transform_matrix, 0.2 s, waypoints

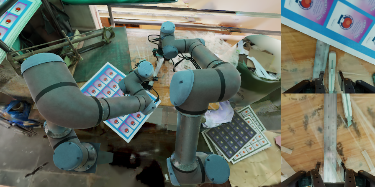R 679 -93 18, 0 0 -100, 32 95 0, 46. L 512 -5 34, 33 -6 -94, 17 99 0, 34. Camera 17 9 965, 38 2 -92, 8 -100 1
right matrix: -0.946 0.324 0.001 0.679 0.324 0.946 -0.004 -0.093 -0.002 -0.004 -1.000 0.018; gripper: 0.046
left matrix: -0.927 0.169 0.335 0.512 0.159 0.986 -0.058 -0.005 -0.339 0.000 -0.941 0.034; gripper: 0.034

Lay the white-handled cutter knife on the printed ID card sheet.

right matrix: -0.946 0.324 -0.003 0.678 0.324 0.946 -0.004 -0.093 0.001 -0.005 -1.000 0.010
left matrix: -0.925 0.177 0.335 0.517 0.165 0.984 -0.065 -0.006 -0.341 -0.005 -0.940 0.019
